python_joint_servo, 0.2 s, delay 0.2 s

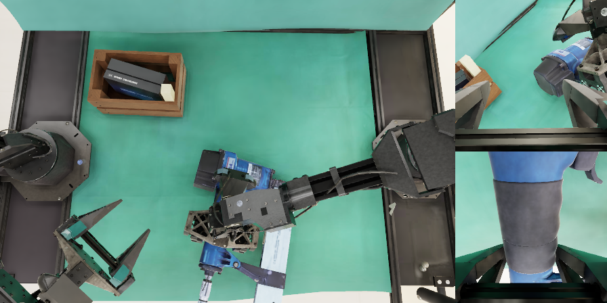R joints 16 33 -11 16 56 111, -193 40 65, -28 15 -95, -24 -97 -8, 50. L joints -64 3 32 67 98 -109, -144 190 228, 69 -69 -23, -72 -61 -33, 69. Camera -132 21 781, 20 -1 -98, -1 -100 1
right.servo_j([0.278, 0.576, -0.188, 0.285, 0.977, 1.938])
right.gripper.move(0.050)
left.servo_j([-1.123, 0.052, 0.565, 1.177, 1.711, -1.911])
left.gripper.move(0.069)

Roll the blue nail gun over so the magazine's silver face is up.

right.servo_j([0.131, 0.364, 0.018, 0.729, 0.906, 1.568])
right.gripper.move(0.008)
left.servo_j([-1.167, 0.294, 0.561, 1.129, 1.893, -2.057])
